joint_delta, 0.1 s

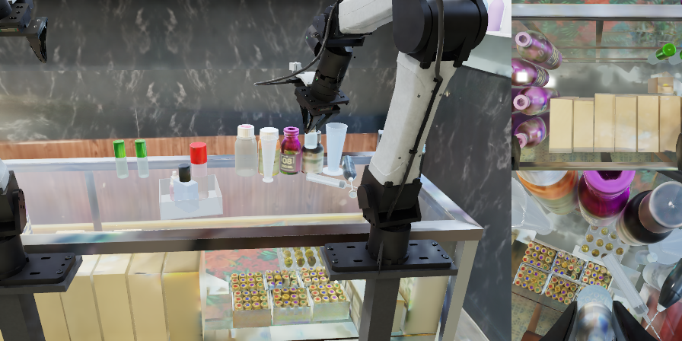R joints 12 77 62 -51 -5 -11, 302 -233 149, 37 16 -91, 40 -91 1, 20. L joints 13 77 99 -85 6 10, 273 356 309, 46 0 -89, 2 -100 1, 98. Camera -561 -50 409, 92 -6 -39, -7 -100 0

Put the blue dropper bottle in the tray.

R555474535439465457494
